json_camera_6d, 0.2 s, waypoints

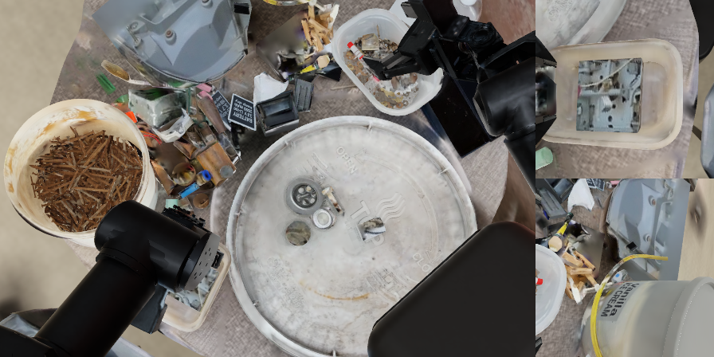R 182 -235 1122, -64 -29 71, 58 -79 20, 107. L -111 118 1129, 13 14 98, -90 -41 17, 43. Camera 1202, 0 -23 -97
{"right": {"position": [0.182, -0.235, 1.122], "rotation": [-0.498, -0.539, -0.679, 0.580, -0.789, 0.201], "gripper": 0.107}, "left": {"position": [-0.111, 0.118, 1.129], "rotation": [-0.427, 0.901, -0.073, -0.895, -0.410, 0.173], "gripper": 0.043}}

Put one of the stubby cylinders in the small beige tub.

{"right": {"position": [0.182, -0.235, 1.122], "rotation": [-0.498, -0.539, -0.679, 0.580, -0.789, 0.201], "gripper": 0.107}, "left": {"position": [-0.111, 0.122, 1.147], "rotation": [-0.426, 0.901, -0.075, -0.896, -0.409, 0.176], "gripper": 0.029}}
